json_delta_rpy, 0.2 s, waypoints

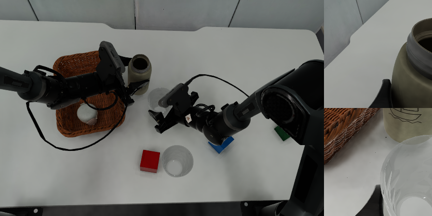R 329 -53 59, 59 58 -56, 70 -71 0, 78. L 381 17 154, 50 -81 -30, -87 -47 -18, 66. Camera -18 3 701, 46 -8 -88, -3 -100 7

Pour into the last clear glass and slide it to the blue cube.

{"right": {"position": {"x": -25.7, "y": 26.8, "z": -0.2}, "rotation": {"roll": -0.1, "pitch": 0.0, "yaw": 6.0}, "grip": 0.37}, "left": {"position": {"x": -0.2, "y": -0.2, "z": 0.0}, "rotation": {"roll": -0.1, "pitch": 0.0, "yaw": 0.0}, "grip": 0.25}}
